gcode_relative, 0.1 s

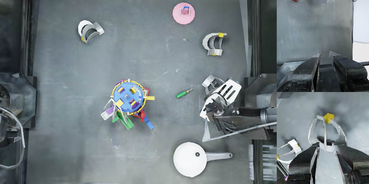R 51 -266 39, 42 -29 -86, -73 45 -52, 22. L -79 300 245, -20 -40 -89, -97 -3 23, 14. Camera -4 6 721, 6 0 -100, 0 -100 0

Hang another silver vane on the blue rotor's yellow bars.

T1 G91 G1 X0.0 Y0.0 Z0.0 A0.0 B0.0 C0.0 S0.0
T2 G91 G1 X-0.8 Y0.0 Z-0.2 A0.0 B0.0 C0.0 S14.2
